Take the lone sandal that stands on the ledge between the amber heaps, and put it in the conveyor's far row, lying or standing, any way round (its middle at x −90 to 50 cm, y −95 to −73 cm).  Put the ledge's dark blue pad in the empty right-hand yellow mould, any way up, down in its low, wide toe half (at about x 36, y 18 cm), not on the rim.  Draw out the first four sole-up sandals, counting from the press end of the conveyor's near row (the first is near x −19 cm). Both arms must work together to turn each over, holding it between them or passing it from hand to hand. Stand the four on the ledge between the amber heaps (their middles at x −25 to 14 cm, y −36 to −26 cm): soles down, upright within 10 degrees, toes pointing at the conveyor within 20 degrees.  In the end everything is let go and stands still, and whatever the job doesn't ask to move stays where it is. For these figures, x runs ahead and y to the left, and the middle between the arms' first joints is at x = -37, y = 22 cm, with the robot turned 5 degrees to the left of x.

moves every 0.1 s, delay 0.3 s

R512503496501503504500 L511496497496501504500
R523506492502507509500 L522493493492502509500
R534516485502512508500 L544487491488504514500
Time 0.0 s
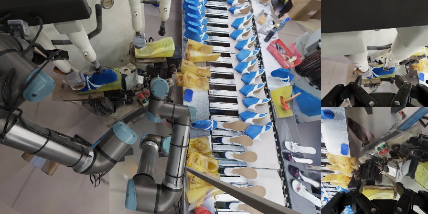C574 R501709353495586550400499492087 L399637342497588548600499509087

R540525480501516506500 L562483489485506518500
R541536476498520500500 L579483489485507522500
R541544473495522494500 L590484489487508524500
R544552472492524490500 L588488485491508522500
R547557472490526487500 L583492481495508519500
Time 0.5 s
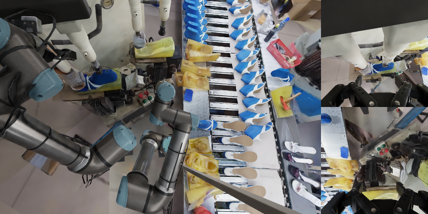C574 R508712349495585552400493500087 L408635340489591540599509506087

R549561473488528484500 L582497466501509517500
R550564474486529482500 L582501451506511516500
R552565476485530481500 L580507438511514515500
R554566478484531481500 L578512429516516513500
R560565480484533483500 L568515434517516509500
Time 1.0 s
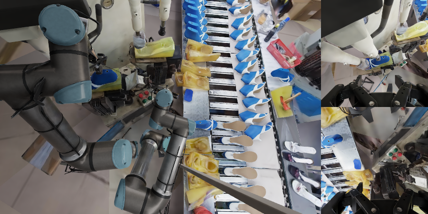C574 R521728341515589543403504526087 L434632334473591533595530496087

R566564480485535485500 L559517441516515505500
R576560479487537492500 L548516455513512500500
R585556476489540498500 L540515466510510497500
R593551473493542505500 L534512477507507493500
R598547470496543510500 L529509485505504491500
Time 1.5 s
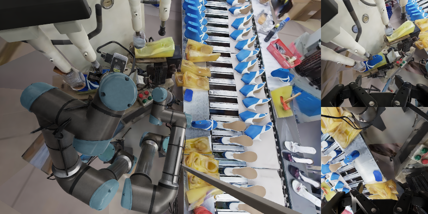C574 R538748335541589518420527553087 L456636315469581549590543487087

R601544467501543515500 L526507491503502490500
R602542465504542519500 L524505496501501489500
R601541462507540521500 L521504500499499488500
R601541461510539522500 L519502503498498487500
R598544459512536522500 L517501506497498487500
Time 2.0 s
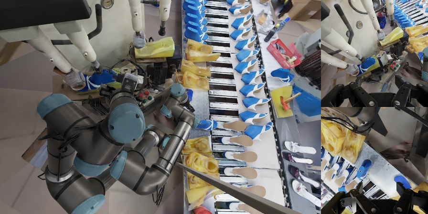C574 R566763327539592493447528580087 L466639308477579557591538484087

R596546458513533522500 L516500508497497487500
R584550461513528519500 L515499509497497488500
R572552465512524517500 L513499509497497489500
R550553475509516512500 L511499508498497490500
R532553484506510508500 L510499507498497491500
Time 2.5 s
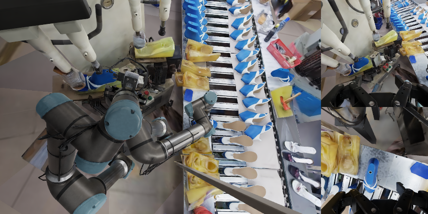C574 R595777315513599492478511597087 L472640309487583555595525484087

R517540491504506504500 L507499505498498494500
R508528495502503502500 L505499504499498496500
R503516498 L503499503
R502508499 L501499502
R501504500
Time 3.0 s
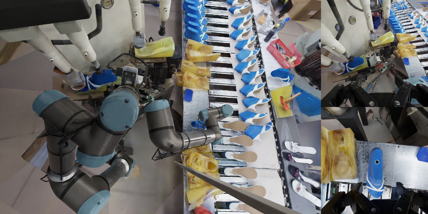C574 R610792308500600499494501600087 L475640311493585552598516486087

hold
hold
hold
hold
hold
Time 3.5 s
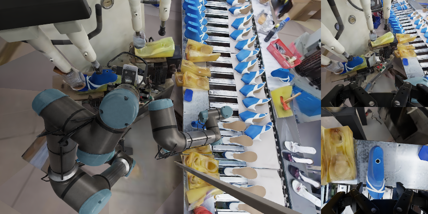C574 R610795307500600500495500600087 L476640311494585552598514487087

R493501497
R486502494500501500500
R487508494
R490513495
R494525497
R497535498
R498537499
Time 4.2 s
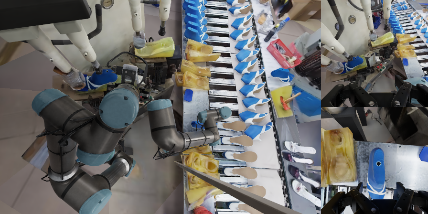C574 R608796306500600500495500600087 L476640311494585552598514488087

R499535500
R499527500
R499519500
R500511500500500500460
R500505500500500500460
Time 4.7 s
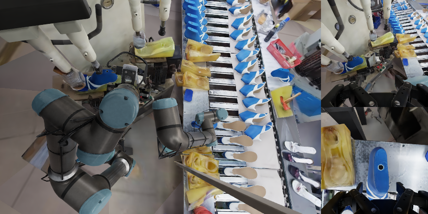C574 R607805306500600500496500600087 L476640311494585552598514488087

R500502500500500500460
hold
R500500500500500500460
R500500500500500500460
R500500500500500500460
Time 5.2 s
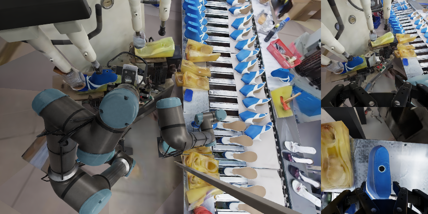C574 R607808306500600500496500600065 L476640312494585552598514488087

R500500500500500500460
R500493500500500500460
R500486500
R500472500
R501459500
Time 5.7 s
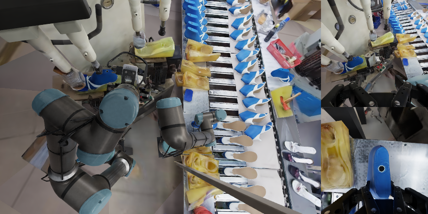C574 R607808306500600500496500600052 L476640311494585552598514487087

R510437497500498493490
R519418494501496487490
R537412485500493485490
R551411476500490485490
R569424467499487489490
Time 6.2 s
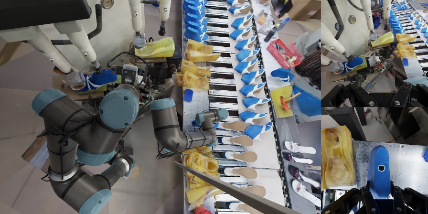C574 R607799306501600500496500600051 L476640311494585552598514487087

R582438460498485493490
R592458455497482498490
R599474452497480502490
R602489449498478505490
R604499448498476506490
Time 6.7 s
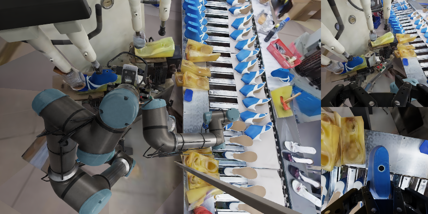C574 R623776298513599501485501599051 L476640311494585552598514487087

R604506446499475507490
R604510446499474508490
R604512444499472508490
R603513444499471508490
R602512442499470508490
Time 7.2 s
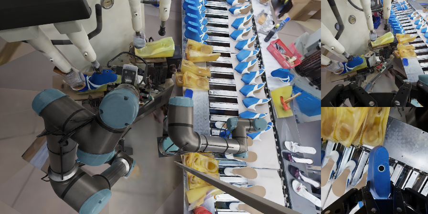C574 R653772283508600501463502593051 L476640311494585552598514487087

R601512441499469507490
R600511439499469506490
R600510438499468505490
R598511436499468503490
R597512435499468501490
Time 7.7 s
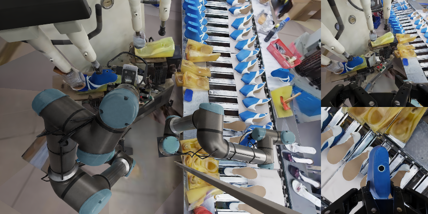C574 R684776266499600501437499577051 L476640311494585552598514487087

R595516433499470499490
R593520432499471498490
R586530433500473497490
R579539435500475497490
R566547446501478497490
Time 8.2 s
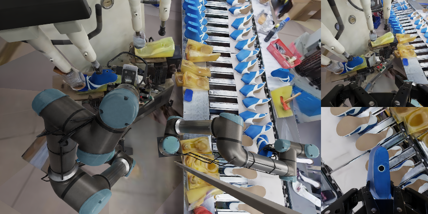C574 R714780247496600500415497553051 L476640311494585552598514487087

R555553457501481498490
R538549472501487499490
R524544483500491499490
R513530491500495499490
R507518495
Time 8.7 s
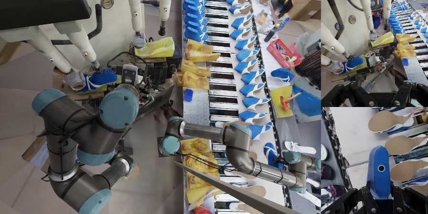C574 R736792229499600500405499530051 L476640311494585552598514487087

R504509498
R502504499
R501502500
hold
hold
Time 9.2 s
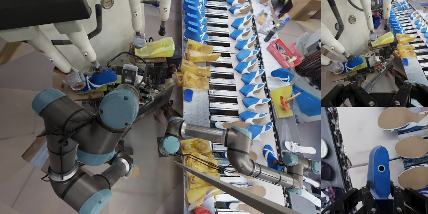C574 R740801226500600500403500525051 L476640311494585552598514487087

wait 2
R500508500
R500518500
R500525500
R500530500
R500527500
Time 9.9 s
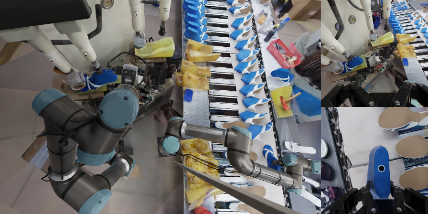C574 R741802226500600500403500525051 L476640311494585552598514487087

R500522500
R500515500500500501537
R500508500500500501537
R500504500500500500537
R500500500500500500537
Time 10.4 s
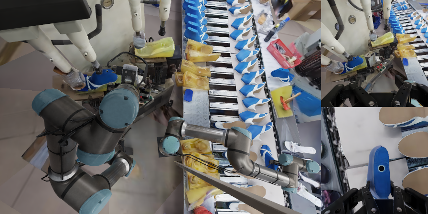C574 R741809226500600500403500525051 L476640311494585552598514487087

R500493500500500500532
R499486500500500500515
R499471500
R500456500
R500443500
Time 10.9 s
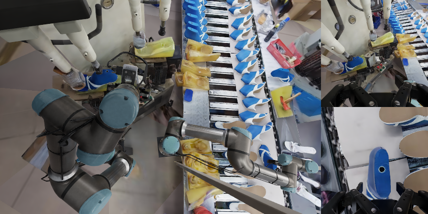C574 R741811226500600500403500525087 L476640311494585552598514487087

R500436500
R492437508501500500500
R485441516502501500500
R471453531505501500500
R460463544506501501500
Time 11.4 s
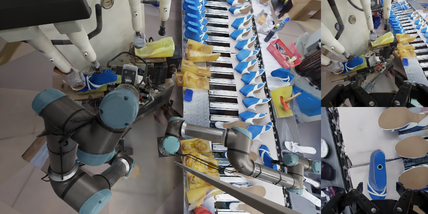C574 R741799226500600500403500525087 L476640311494585552598514487087

R447477558508501501500
R438487567509501501500
R430497575511502500500
R424505579511502500500
R420511581512502498500
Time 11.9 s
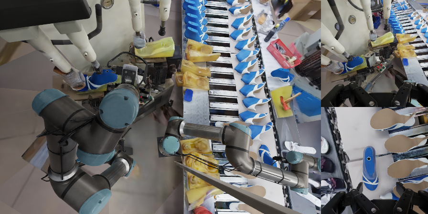C574 R732786235499600505403498525087 L476640311494585552598514487087

R418515581512502497500
R437512562509502497500
R456508543506501498500
R474504525504501499500
R487501513
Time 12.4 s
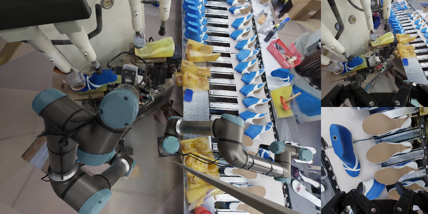C574 R711787258501599516404496527087 L476640311494585552598514487087

R493500507
R497499503
R498499502
hold
hold
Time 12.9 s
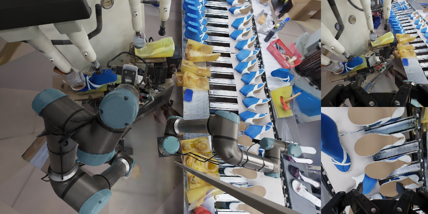C574 R702789267502598521404496528087 L476640311494585552598514487087

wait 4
R481506518503500499500
R461512537506501497500
R442518555509501495500
R429521567511502494500
R421523572512502493500
R417523575513502493500
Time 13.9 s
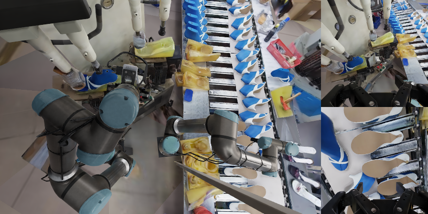C574 R698790271503597523404496528087 L476640311494585552598514487087

R415523576513502492500
R414523576514502492500
R413523575514501492500
R412523575514501492500
R411522574514500493500
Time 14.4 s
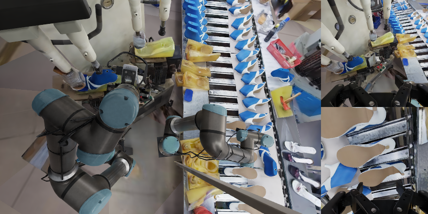C574 R676797292511593534405500530087 L476640311494585552598514487087

R410521574514500493500
R409520572514499493500
R408518571514498494500
R406517570514497495500
R405515569514496496500
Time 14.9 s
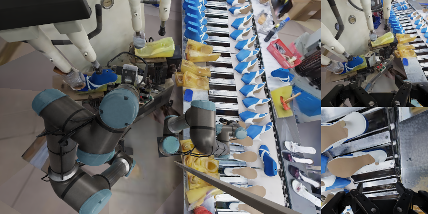C574 R651804315518586547405504531087 L476640311494585552598514487087

R403513567514495497500
R402513565513493498500
R400511563513492499500
R399510561512491500500
R402510558511490501500
